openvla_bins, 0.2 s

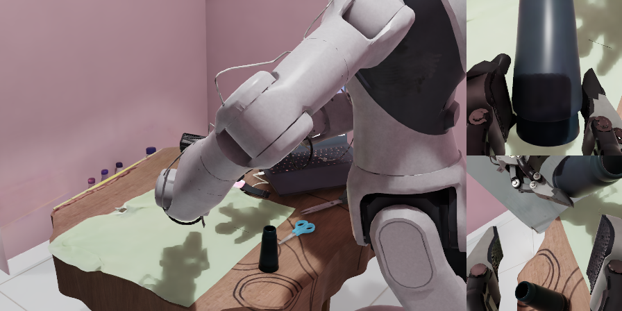R 12 32 1387, -66 44 -61, -57 22 79, 71. L -74 82 1360, 5 6 100, 99 16 -6, 50. Camera 817, 0 -91 -42

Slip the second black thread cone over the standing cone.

119 126 124 115 137 129 153 128 126 113 138 123 124 59
